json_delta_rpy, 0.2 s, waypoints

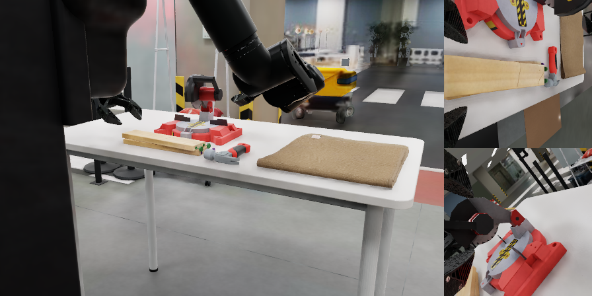R 507 -82 167, 25 90 -36, -69 -9 -71, 74. L 349 197 55, -7 -81 -58, -100 8 0, 86. Camera -664 -673 349, 85 46 -27, 47 -88 0

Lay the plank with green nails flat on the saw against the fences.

{"right": {"position": {"x": -10.2, "y": -6.0, "z": -6.9}, "rotation": {"roll": -2.7, "pitch": -5.6, "yaw": 5.1}, "grip": 0.80}, "left": {"position": {"x": -1.5, "y": 1.5, "z": -2.0}, "rotation": {"roll": 0.1, "pitch": 0.3, "yaw": 0.1}, "grip": 0.92}}
